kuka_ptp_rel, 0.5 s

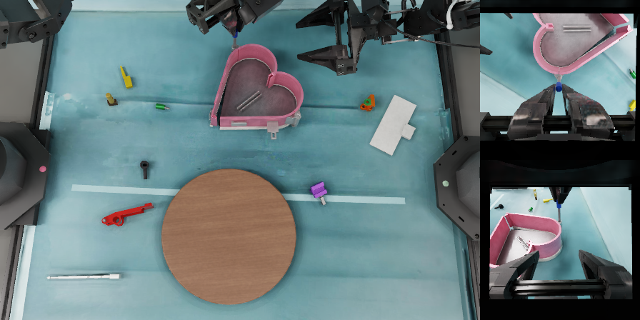R joints -58 24 37 108 61 -151, 272 -107 85, -2 96 -28, 100 2 -1, 65. L joints 37 32 -24 -16 79 89, 269 25 116, -19 -18 -97, -65 76 -2, 9. Camera -184 37 815, 27 -3 -96, 2 -100 4

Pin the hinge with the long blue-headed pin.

L: PTP_REL {A1 0.00, A2 0.29, A3 1.77, A4 -0.21, A5 -2.24, A6 0.79}
L: GRIP(0.0)
